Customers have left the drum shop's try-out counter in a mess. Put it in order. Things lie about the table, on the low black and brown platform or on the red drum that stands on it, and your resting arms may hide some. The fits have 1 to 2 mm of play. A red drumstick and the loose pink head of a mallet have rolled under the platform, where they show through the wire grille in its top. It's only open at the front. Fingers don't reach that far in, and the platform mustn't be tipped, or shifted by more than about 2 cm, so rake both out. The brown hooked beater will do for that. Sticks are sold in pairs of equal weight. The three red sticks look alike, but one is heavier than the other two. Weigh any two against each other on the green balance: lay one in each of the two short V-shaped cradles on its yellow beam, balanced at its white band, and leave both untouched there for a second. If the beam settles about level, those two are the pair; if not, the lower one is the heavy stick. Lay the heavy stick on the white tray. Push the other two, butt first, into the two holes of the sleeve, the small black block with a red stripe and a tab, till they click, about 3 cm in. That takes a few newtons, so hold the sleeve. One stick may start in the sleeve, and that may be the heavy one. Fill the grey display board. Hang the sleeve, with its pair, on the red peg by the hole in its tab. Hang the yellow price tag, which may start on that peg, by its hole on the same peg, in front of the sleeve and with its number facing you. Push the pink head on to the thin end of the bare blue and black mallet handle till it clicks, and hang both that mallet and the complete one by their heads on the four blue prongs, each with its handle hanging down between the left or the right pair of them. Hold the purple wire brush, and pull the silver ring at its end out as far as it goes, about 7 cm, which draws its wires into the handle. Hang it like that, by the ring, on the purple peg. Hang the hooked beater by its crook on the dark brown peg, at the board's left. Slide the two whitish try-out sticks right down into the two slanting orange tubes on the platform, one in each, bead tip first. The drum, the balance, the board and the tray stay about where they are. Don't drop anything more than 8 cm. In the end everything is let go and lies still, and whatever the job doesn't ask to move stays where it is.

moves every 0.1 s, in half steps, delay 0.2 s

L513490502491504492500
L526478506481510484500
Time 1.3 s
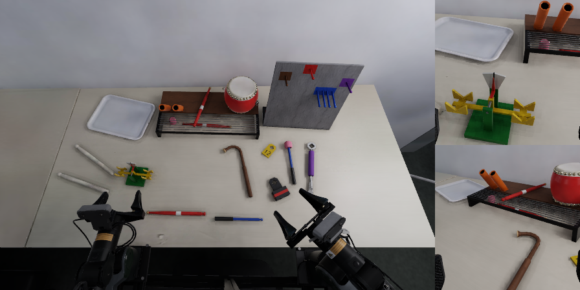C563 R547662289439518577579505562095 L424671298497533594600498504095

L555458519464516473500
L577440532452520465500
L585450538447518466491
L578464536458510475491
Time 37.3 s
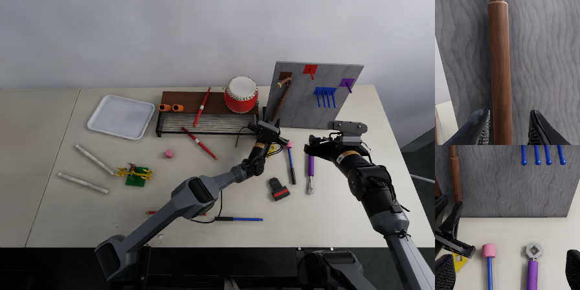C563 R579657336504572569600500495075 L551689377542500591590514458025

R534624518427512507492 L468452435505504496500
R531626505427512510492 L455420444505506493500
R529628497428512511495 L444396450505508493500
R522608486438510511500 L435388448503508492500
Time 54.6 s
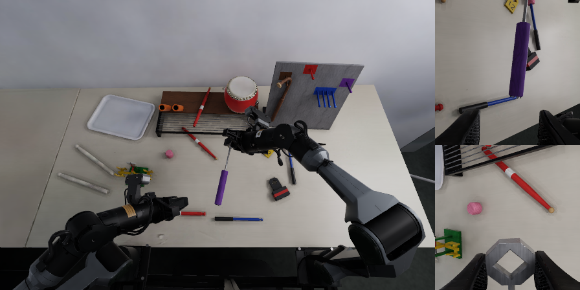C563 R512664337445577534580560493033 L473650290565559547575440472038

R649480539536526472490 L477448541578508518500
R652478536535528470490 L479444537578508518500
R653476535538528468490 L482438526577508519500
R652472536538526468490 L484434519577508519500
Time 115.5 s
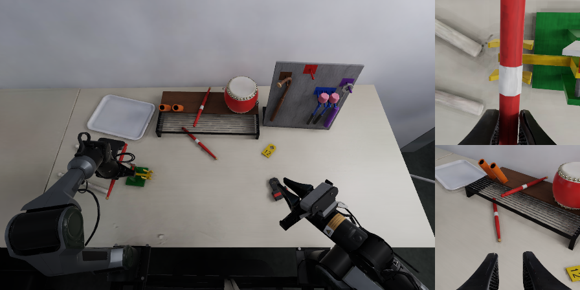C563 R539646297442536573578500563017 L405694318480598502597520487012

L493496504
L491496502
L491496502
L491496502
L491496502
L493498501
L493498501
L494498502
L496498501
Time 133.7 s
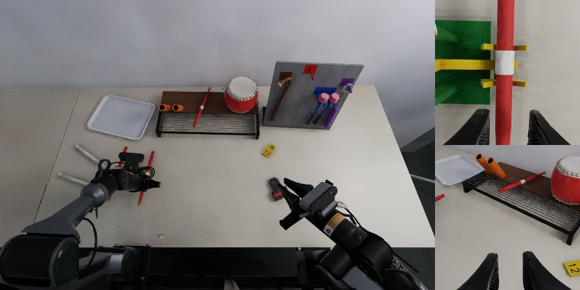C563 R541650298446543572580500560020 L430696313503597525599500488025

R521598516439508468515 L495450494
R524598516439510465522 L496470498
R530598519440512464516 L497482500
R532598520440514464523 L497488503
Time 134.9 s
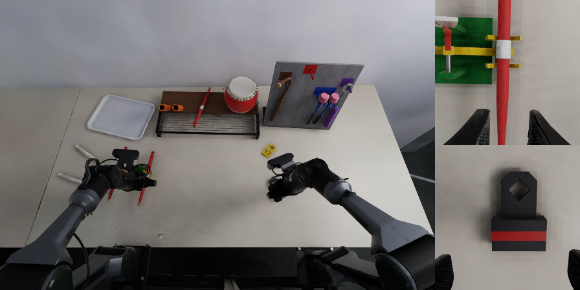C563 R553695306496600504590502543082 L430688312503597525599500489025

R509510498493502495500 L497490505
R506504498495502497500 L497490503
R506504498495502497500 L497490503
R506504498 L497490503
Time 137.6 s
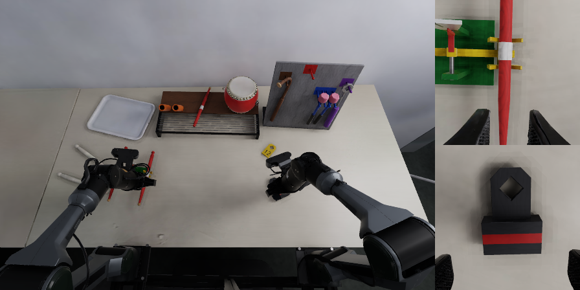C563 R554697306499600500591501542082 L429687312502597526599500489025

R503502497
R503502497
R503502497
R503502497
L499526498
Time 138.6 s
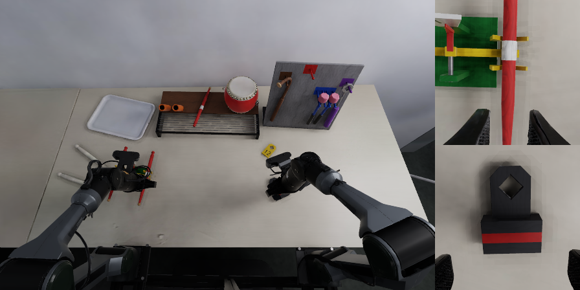C563 R554697306500600499591501542082 L428693312502596526599502488025

L500548500
L501540502
L501534502
L502528499
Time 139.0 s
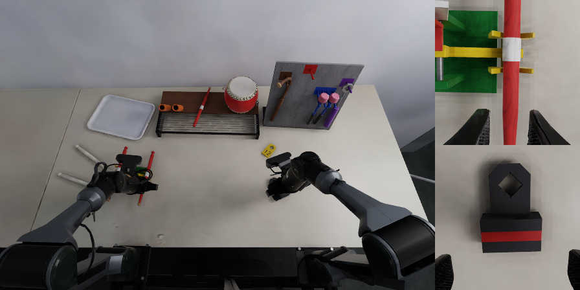C563 R554697306500600498591501541082 L428699312502596526599502488025

L502526499
L502526499
L502526499
L503526497
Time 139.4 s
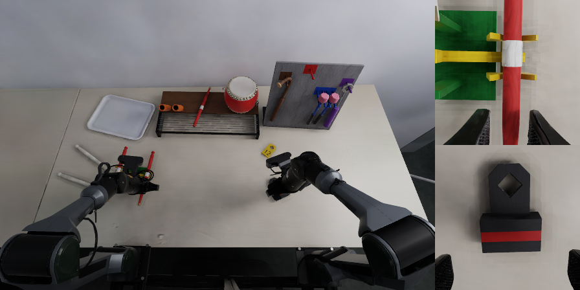C563 R554697306500600498591501541082 L428703313502596527599501488025

L502520496
L502514496
L503510495497498500475
L502510493497498500475
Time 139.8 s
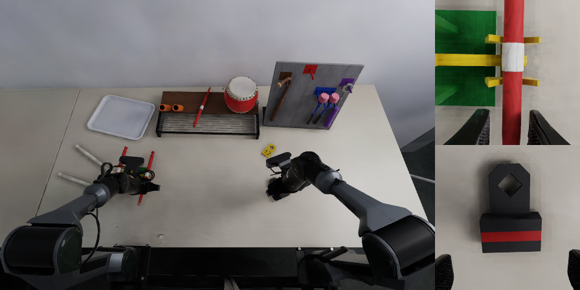C563 R554697306500600498591501541082 L428704313502596527599501488025

L502510493497498500488
L500510494497500500489
L500510494497500500489
L500510494
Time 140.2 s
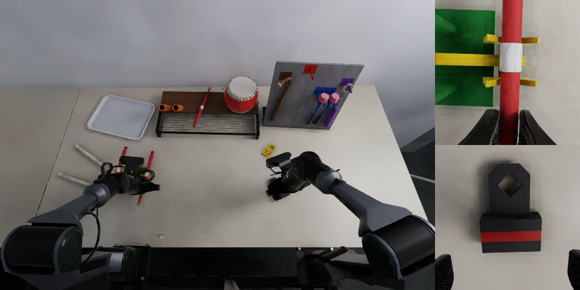C563 R554697306500600498591501541082 L428705313502596527599501489012

L502510493
L502510493
L502510493
L502510493
L502510493
L500508494
L500508494
L500508494
L500508494
L500508494
L502508493
L502508493
L500508494
L500508494
L500508494
L500508494
L500508494
L500508494
L500508494
L500508494
L500498494
L500490494
L500482494
L502474496
L501462502
L501454504
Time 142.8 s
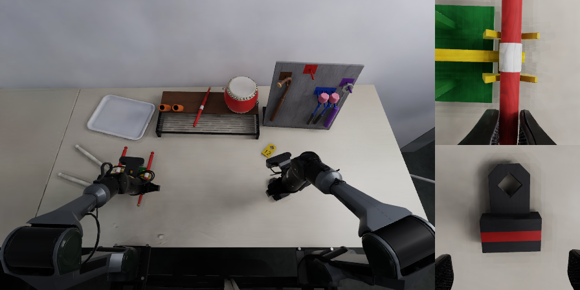C563 R554697306500600498591501541082 L428704312502597524599501489012

L499434508503498497490
L500414513503496497490
L497396534506486495490
L493386548508476494490
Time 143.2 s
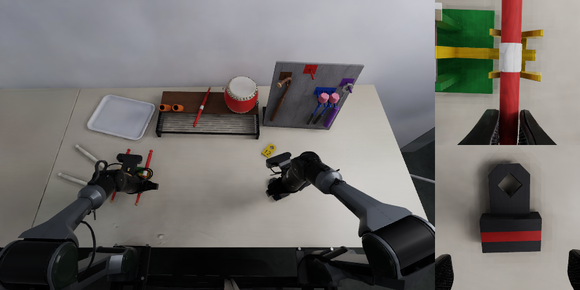C563 R554697306500600498591501541082 L429695313503597525599500489012

L488386563508466491490
L486390567508462488490
L482410578510460487490
L482432584510458484490
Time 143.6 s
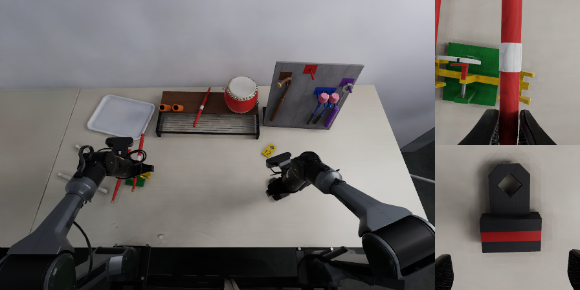C563 R554697306500600498591501541082 L427677323503595530600496504012

L478464598510456481490
L476484610512454480490
L471502620512454477490
L466510629516452479490
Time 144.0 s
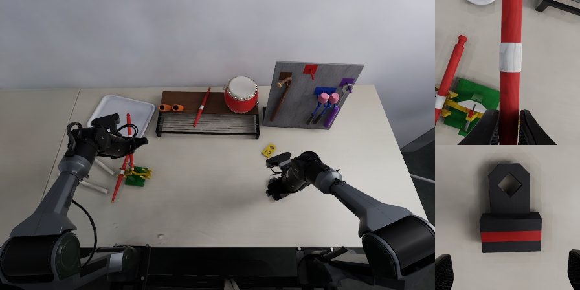C563 R554697306500600498591501541082 L423671338503594534596487527012

L460518629517452477490
L457524629519452479490
L450530624519452479490
L448532621519452479490
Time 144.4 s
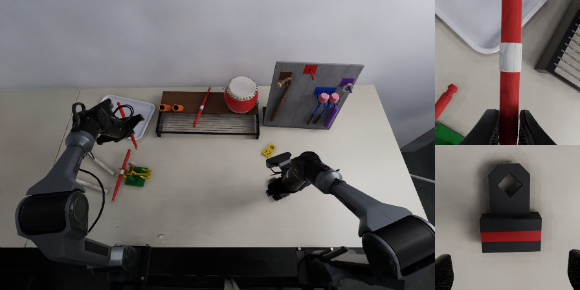C563 R554697306500600498591501541082 L417677358504592539584476549012

L444538616519452479490
L440542612519452479490
L436548604520452478490
L432550600520452478490
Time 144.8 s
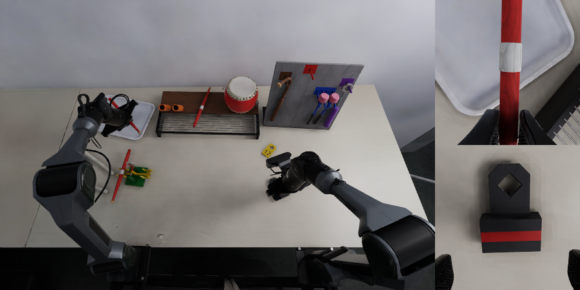C563 R554697306500600498591501541082 L408687376502589546565464567012

L442554581518460482490
L454556563515468487490
L473550542512480492490
L486542527510490497490
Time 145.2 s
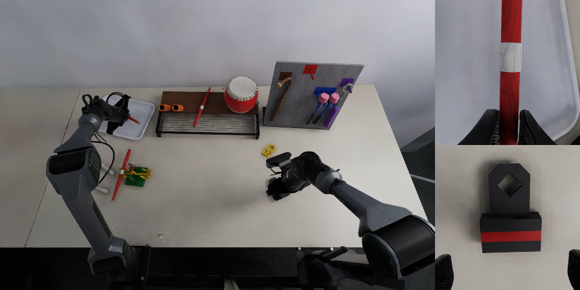C563 R554697306500600498591501541082 L399700388499586551544455578012

L491522518510496499490
L493510514508498501490
L495500510507500502490
L495492507
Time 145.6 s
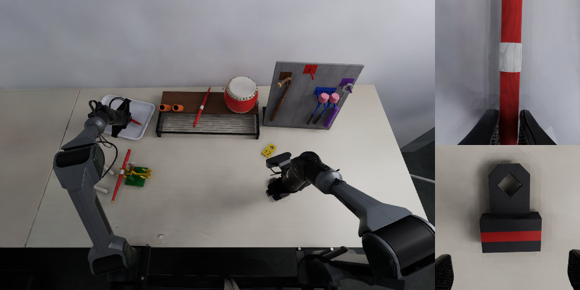C563 R554697306500600498591501541082 L398708390499585553540452578012

L497492505
L495494504
L495494504503498500516
L495494504503498500516
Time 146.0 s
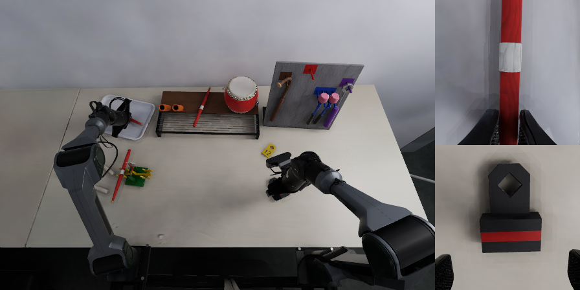C563 R554697306500600498591501541082 L398708391499584554540451578012

L495492504503498500512
L497496500
L497496500
L497496500
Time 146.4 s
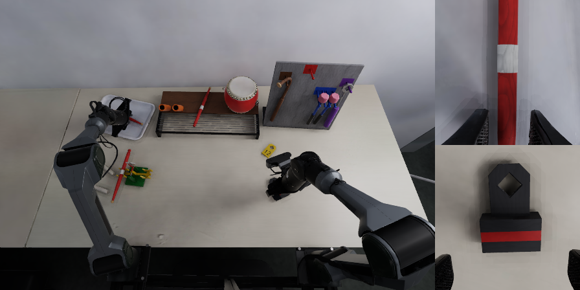C563 R554697306500600498591501541082 L398708391498584554540451577027

L497496500
L497496500
L497496500
L497496500
L497496500
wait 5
L499486496
L499476490
L500454482
L503436476
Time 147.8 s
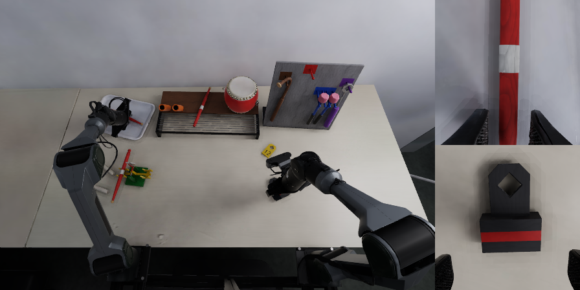C563 R554697306500600498591501541082 L397707390498584554539451578027

L513424478500508503500
L523420483498512504500
L547416494498524510500
L569412501496534514500
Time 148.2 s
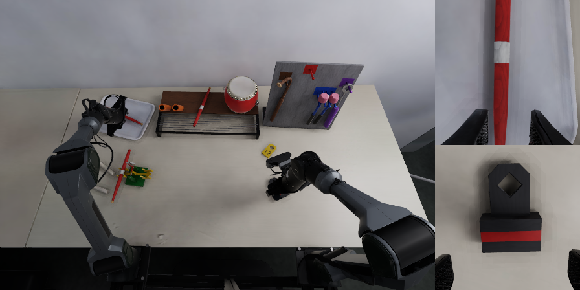C563 R554697306500600498591501541082 L398696387498584555540450577027

L591404512498544520500
L608402516498550523500
L615412515498554528500
L617422514498556531500
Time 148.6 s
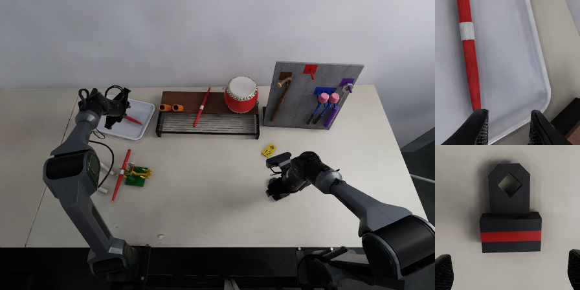C563 R554697306500600498591501541082 L408683388502585553557455569027

L620436511499558533500
L623446511499560535500
L628460512500562537500
L634472512498564538500
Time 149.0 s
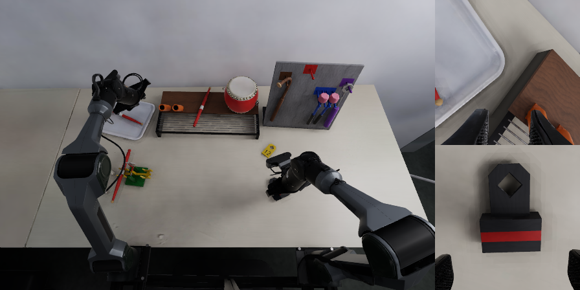C563 R554697306500600498591501541082 L427672390505585552581466548027

L636488508498564538500
L634498504501562538500
L629514503503558537500
L623526506504554536500
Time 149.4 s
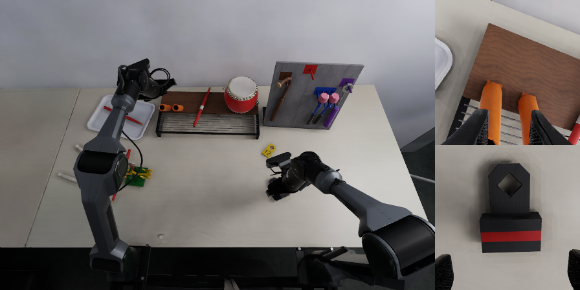C563 R554697306500600498591501541082 L448669393506586550597484516027

L617546505503550534500
L613562506504548533500
L596560505505540527500
L580550505507534523500
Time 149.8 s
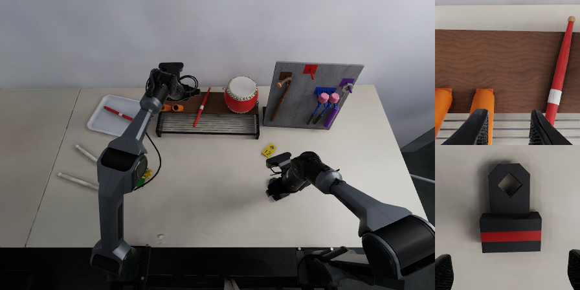C563 R554697306500600498591501541082 L467677393505587549599501488027

L559528508507524515500
L543512508508518509500
L529498507507510505500
L521492506505506503500
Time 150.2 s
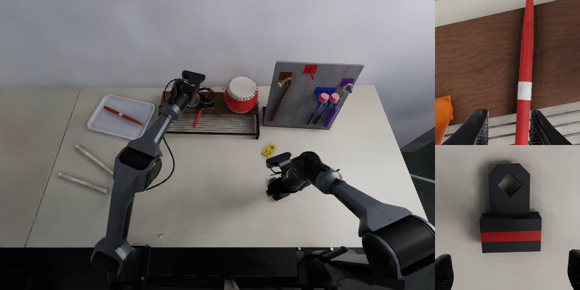C563 R554697306500600498591501541082 L476686393503587549596511474027

L517490504507506502500
L515490503504504502500
L514492501504504502500
L514490501
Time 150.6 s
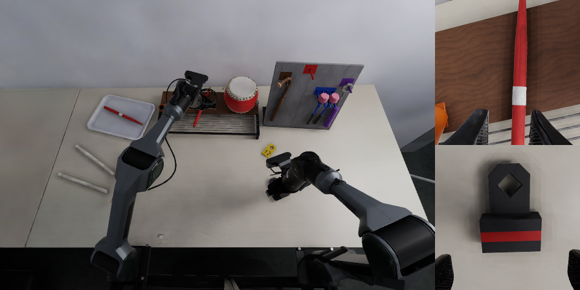C563 R554697306500600498591501541082 L477686394503587550596512473027

L516492500
L516492500
L516492500
L516492500
L514492498
L513492500
L508494501
L504494502
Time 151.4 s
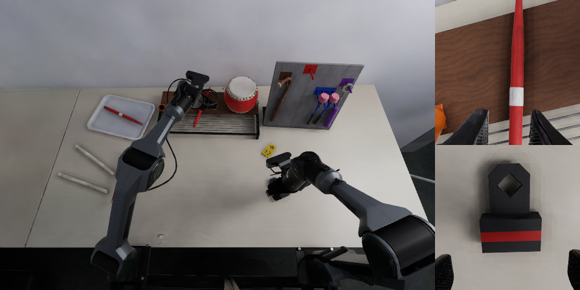C563 R554697306500600498591501541082 L478686393503586550595513472027

L503494503
L504492502
L504492502
L504494502
L503494503
L503492503
L504494502
L504494502
L504494502
L504494502
L504494502
L506516510
L507536518
L507544518
L506546516
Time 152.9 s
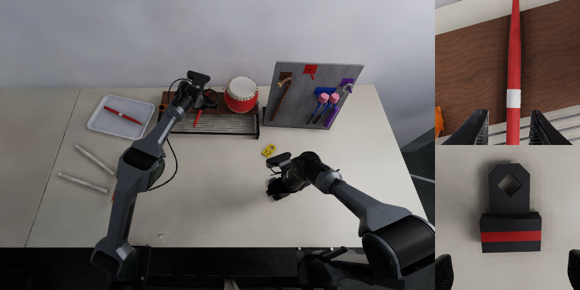C563 R554697306500600498591501541082 L479687395504586551595513471027

L505538515
L505528515
L503522513500500497500
L502518512
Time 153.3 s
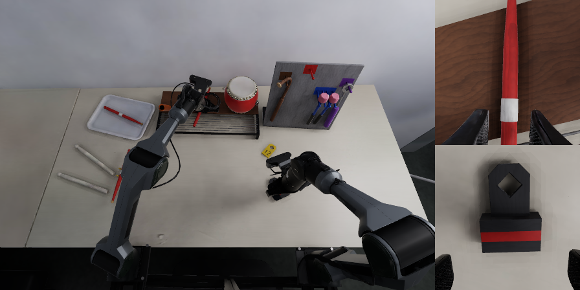C563 R554697306500600498591501541082 L479694396503586551595513471027

L501516510
L501516510
L501518510
L499516508
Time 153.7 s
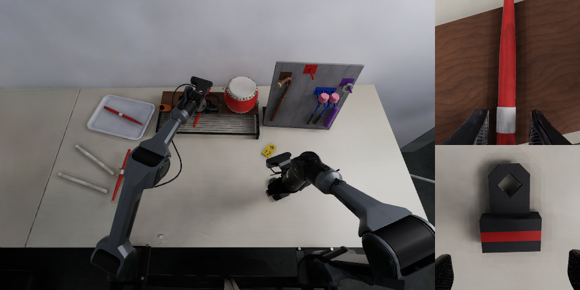C563 R554697306500600498591501541082 L480697398504586551595513471027

L500512506
L501506504
L500500503502500499473
L500500503502500499473
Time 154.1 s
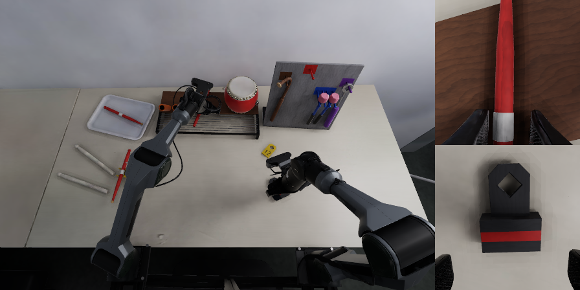C563 R554697306500600498591501541082 L480699398504586551595513471027

L498502501499500498487
L497502500499500498488
L497502500499500498488
hold
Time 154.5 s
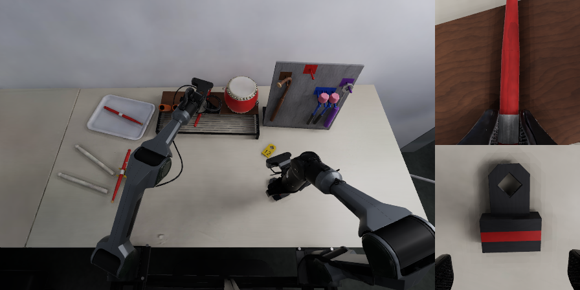C563 R554697306500600498591501541082 L480699399504586552595513471013

hold
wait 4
L497486500
L494472500
L490448485
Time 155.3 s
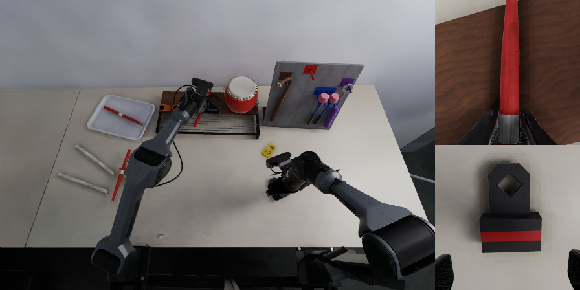C563 R554697306500600498591501541082 L481699399505586551595512470013

L484426472500500503490
L474424448495516507490
L466434432488532510490
L458452417483550514490
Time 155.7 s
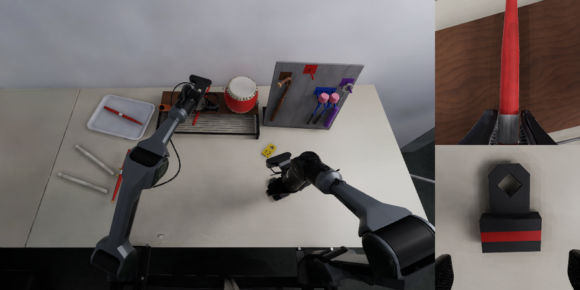C563 R554697306500600498591501541082 L479690395505586551594513469013

L456464411482562513490
L462478403481566511490
L467486399482568507490
L474504396481568503490
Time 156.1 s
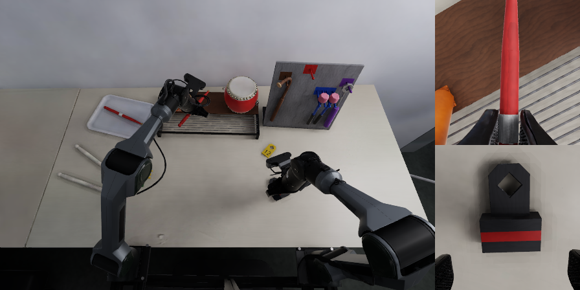C563 R554697306500600498591501541082 L471683382514591540579514440013

L479516392482566500490
L483532388480564496490
L485542384479562494490
L490552380477560488490
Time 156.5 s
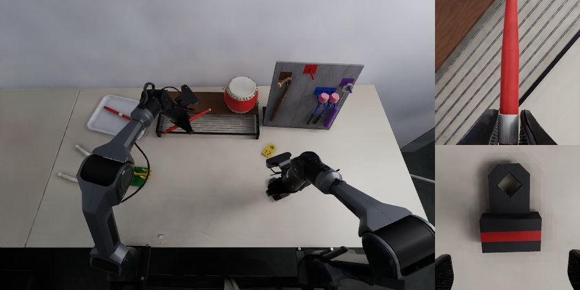C563 R554697306500600498591501541082 L467684365525594524553507415013

L491558376476558484490
L496558372476556478490
L499554367478554474490
L510546394482544473490
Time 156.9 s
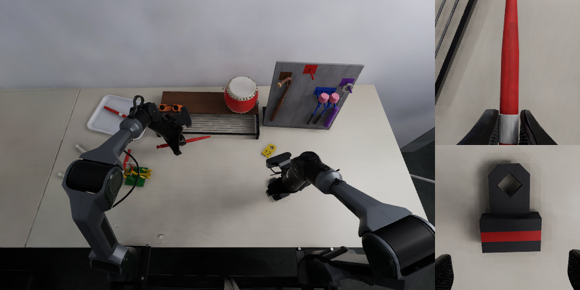C563 R554697306500600498591501541082 L464694346537593503524494403013

L519538423488536473490
L527534477492524481490
L533538514492514488490
L527544519493506495490
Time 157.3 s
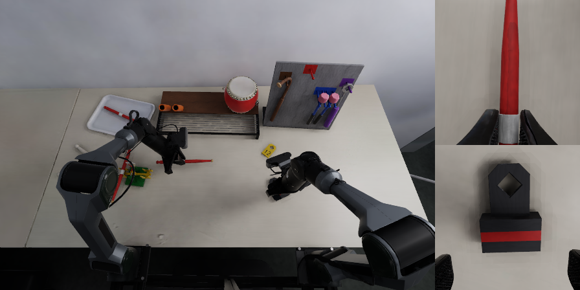C563 R554697306500600498591501541082 L466700334548587489502487401013

L520546512495504497490
L514538498496504498490
L512528498
L510514497
